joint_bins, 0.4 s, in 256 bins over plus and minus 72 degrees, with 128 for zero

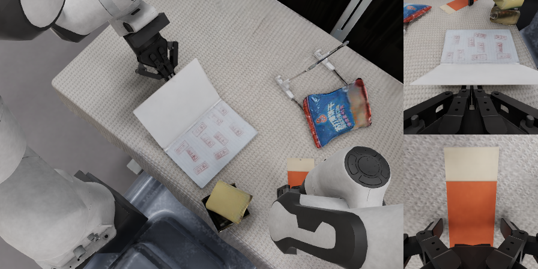R joints -7 13 18 -158 -22 170 131, 356 -141 8, -1 1 -100, -59 81 1, 85. L joints 0 12 25 -142 -47 115 113, 371 287 90, -8 -70 -71, -99 11 0, 1. Camera 107 -23 828, 26 21 -94, 63 -78 0

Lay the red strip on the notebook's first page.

128 128 128 128 128 128 128 254 128 128 128 128 128 128 128 0
